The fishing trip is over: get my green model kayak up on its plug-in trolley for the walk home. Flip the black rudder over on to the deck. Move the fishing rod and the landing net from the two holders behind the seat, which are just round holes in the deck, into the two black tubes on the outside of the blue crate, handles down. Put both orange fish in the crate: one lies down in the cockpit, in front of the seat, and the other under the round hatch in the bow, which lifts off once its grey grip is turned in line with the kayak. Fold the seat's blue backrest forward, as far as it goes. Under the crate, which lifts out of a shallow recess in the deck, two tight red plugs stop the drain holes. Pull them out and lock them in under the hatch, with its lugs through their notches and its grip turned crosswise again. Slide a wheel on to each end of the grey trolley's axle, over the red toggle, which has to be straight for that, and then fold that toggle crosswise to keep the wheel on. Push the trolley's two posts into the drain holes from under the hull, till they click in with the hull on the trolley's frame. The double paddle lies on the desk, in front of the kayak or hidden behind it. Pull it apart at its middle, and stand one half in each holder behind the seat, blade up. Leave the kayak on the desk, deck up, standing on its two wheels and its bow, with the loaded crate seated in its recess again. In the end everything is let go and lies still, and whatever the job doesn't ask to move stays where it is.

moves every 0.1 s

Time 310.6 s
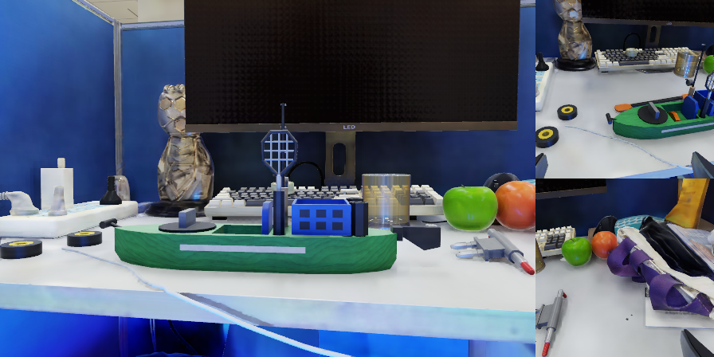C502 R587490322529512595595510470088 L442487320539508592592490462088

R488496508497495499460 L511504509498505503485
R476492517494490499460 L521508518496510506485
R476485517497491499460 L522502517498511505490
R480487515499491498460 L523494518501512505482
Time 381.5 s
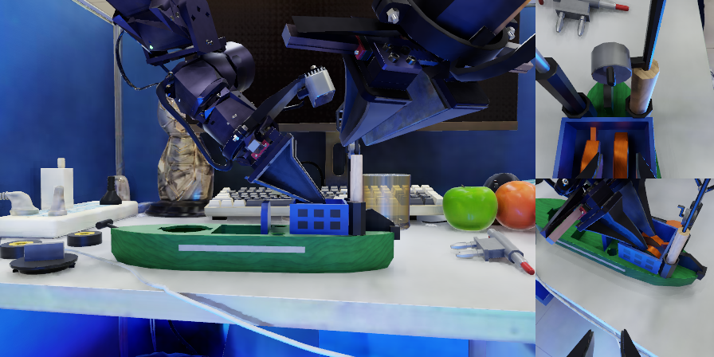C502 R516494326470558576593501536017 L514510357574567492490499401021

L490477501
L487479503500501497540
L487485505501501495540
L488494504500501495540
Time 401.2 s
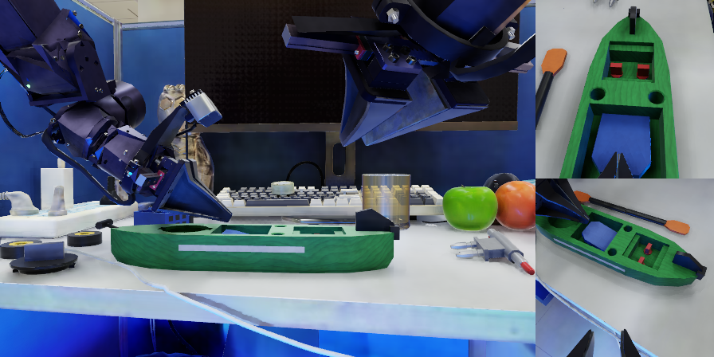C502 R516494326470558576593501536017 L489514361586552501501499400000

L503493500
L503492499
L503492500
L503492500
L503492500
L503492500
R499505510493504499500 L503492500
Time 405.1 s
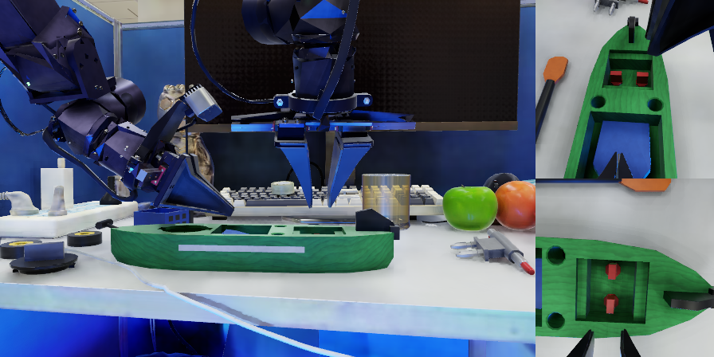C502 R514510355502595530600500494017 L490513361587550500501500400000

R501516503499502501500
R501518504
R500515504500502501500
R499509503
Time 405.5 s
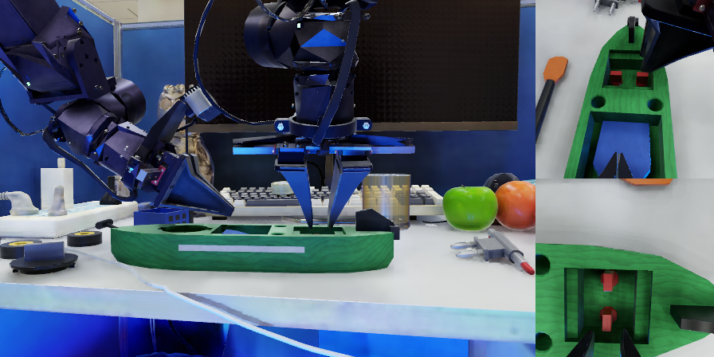C502 R514515356502596529600500492017 L490513361587550500501500400000

R500508502
R501508502
R501509502
R500509502
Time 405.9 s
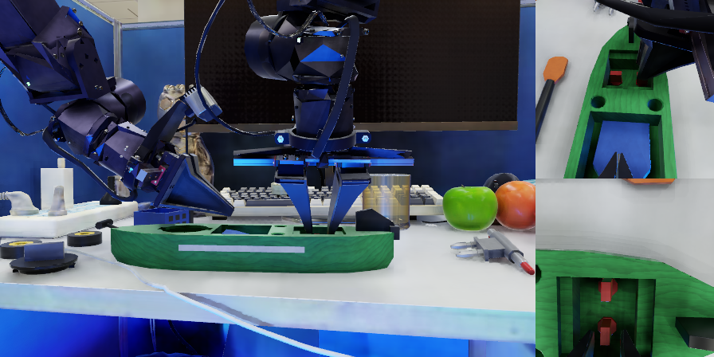C502 R514518357502596529600501491017 L490513361587550500501500400000

R500508502
R501508501
R501506500
R501504498
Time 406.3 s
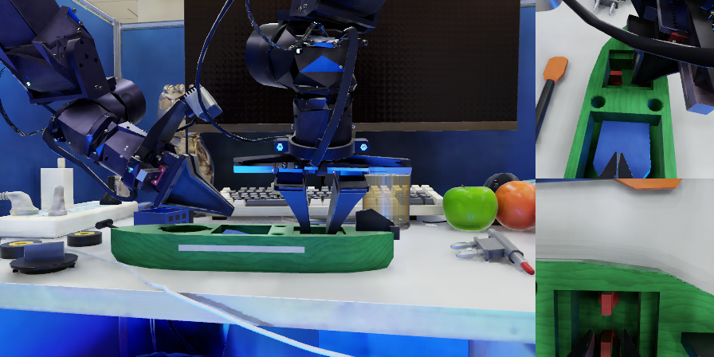C502 R514520359502595530600501491017 L490513361587550500501500400000

R501503497498500499484
R501503497498500499484
R501502497498500499495
R501502497
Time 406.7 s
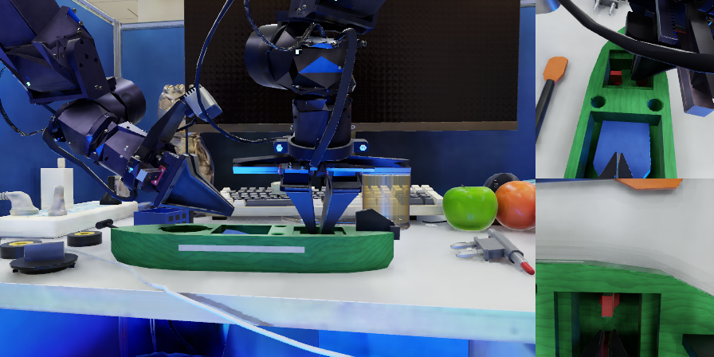C502 R514520359502595530600501491005 L490513361587550500501500400000

R501502497
R501502497
R501502497
R501502497
R501502497
R501502497
R501502497
R501502497
R501502497
R501502497
R501502497
R501501498
R500501498
R500501498
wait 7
R501501500500500500496 L500505500
R500501500501500500496 L499510500
L499513500500500501500
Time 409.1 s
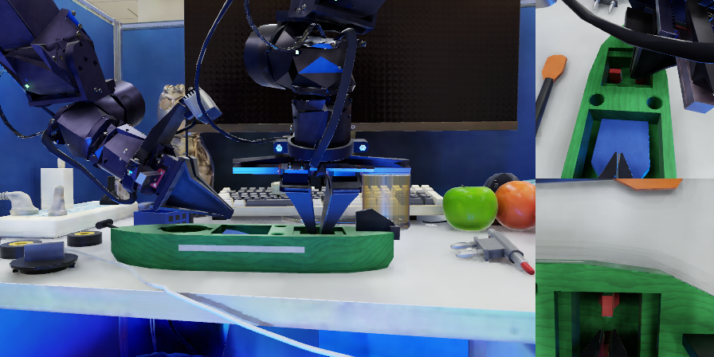C502 R514520359502595530600501491005 L490514361587550500501500400000

L499516501
R500496500 L499517501
R500491500 L499518501500499502500
R500486500 L499513501
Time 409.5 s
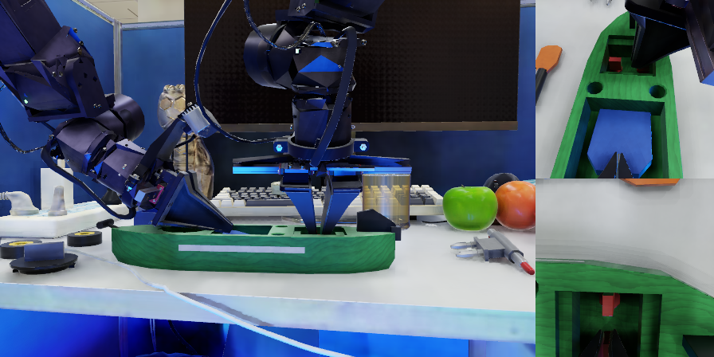C502 R514520358502596530600500491005 L490517361587549500500499400000

R500482502 L499510502
R501478507503500501496 L498510502500499503500
R501475511505501501496 L497511502500499503500
R501477512506501501496 L497512503500498504500
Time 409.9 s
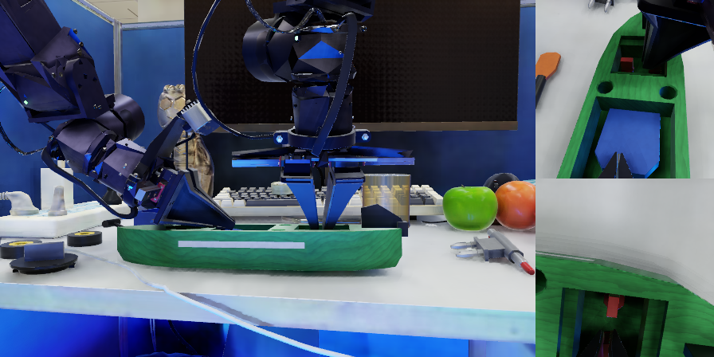C502 R514518355503597523600499492005 L490516361588547499499500400000

R500480513507501501496 L496513503500498505500
R500483514507502501496 L496514503499498506500
R500484514507502501496 L497508502499498504500
R499487514507501501496 L497504501499499504500
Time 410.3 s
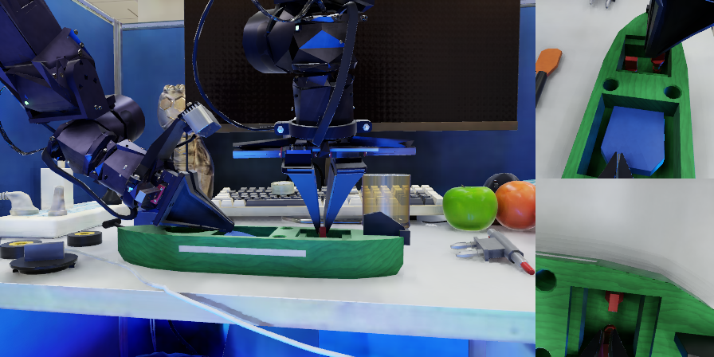C502 R514516355503597524600499492005 L490517361587548499500499400000

R499488513507501502496 L497501501500499504500
R498488513507501502496 L497499501500499503500
R498488514507501502496 L498496502
R498489514506501502496 L499495503
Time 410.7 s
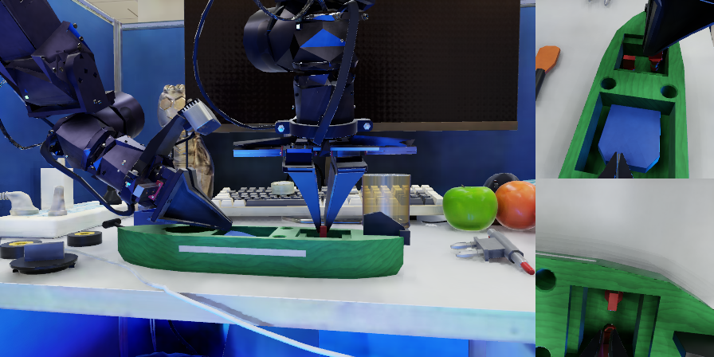C502 R514516355503597524600499492005 L489517360587550499500498400000

R498489514506501502496 L499496503
R498489513506501502496 L499499503
R498490513506501502496 L499501502
R498490513506501502496 L499501503
R498489513506501502496 L499501503
R498490513506501502496 L499501503
R498490513506501502496 L499501503
R498489513506501502496 L499501503
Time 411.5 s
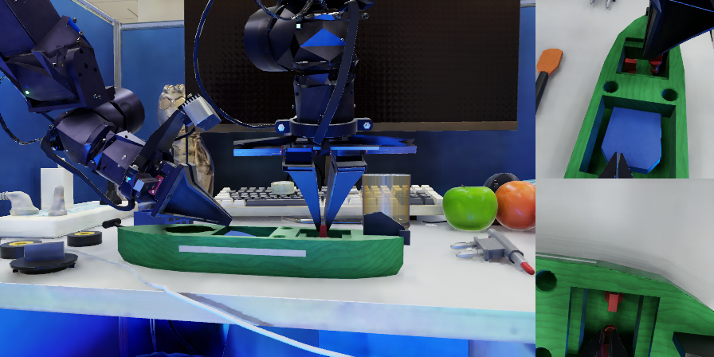C502 R514516355503597524600499492005 L489515361586550500500498400000

R498490513506501502496 L500501502
R498490513506501502496
R498490513506501502496
R498490512506501502496
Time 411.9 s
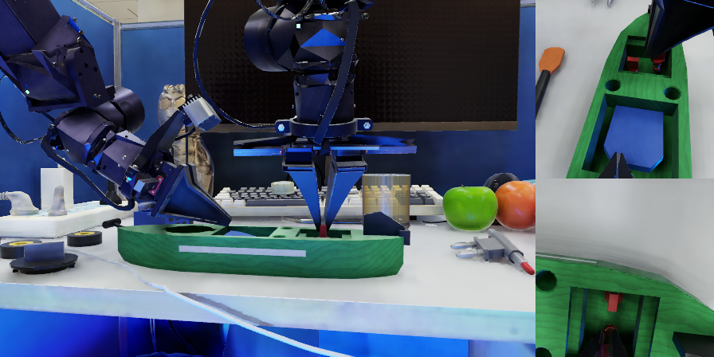C502 R514516355503597525600499492005 L489515361586551500501499400000

R498489513506501502496
R499490511505501501496
R499491510505501501496
R499492509505501501496
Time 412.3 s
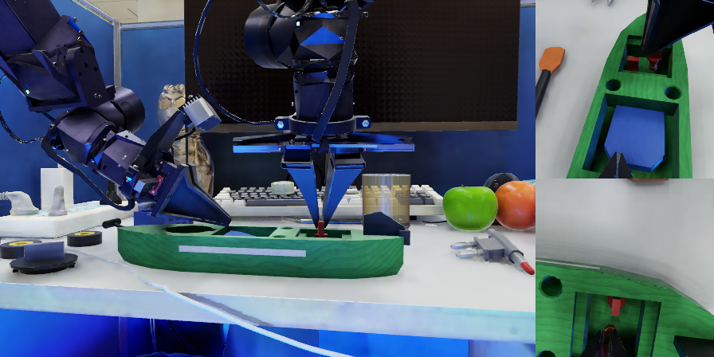C502 R514515356502597526600500491005 L489515361586551500501499400000

R500493508504501501496
R500493508504501501496
R499493508504501501496
R499493508504501501496
R499493508504500500496
R499493508504500500496
R499493508504501501496
R499493508504501501496
R499493508504500501496
R499493508504500501496
R497480510504501501496 L497489500
R495467513504501501496 L494477499
R482470513510498501496 L480476499500493501500
R471483510514496500496 L467483499500486501500
